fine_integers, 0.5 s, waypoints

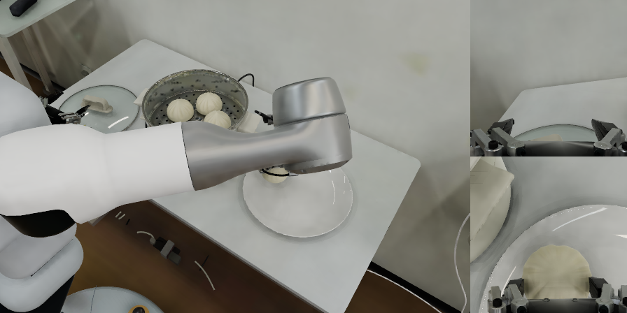R 554 -254 65, 29 29 -91, 65 -76 -4, 68. L 366 347 160, 94 27 -22, 22 -95 -23, 90. Camera -96 -581 966, 53 38 -76, 58 -81 0
55439,-25415,6519,-27294,-10040,-5665,6820,36638,34657,15979,-22326,-479,-17225,9040

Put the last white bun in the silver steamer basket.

55958,-26355,11294,-27301,-10014,-5854,6008,36638,34657,15979,-22326,-479,-17225,9040
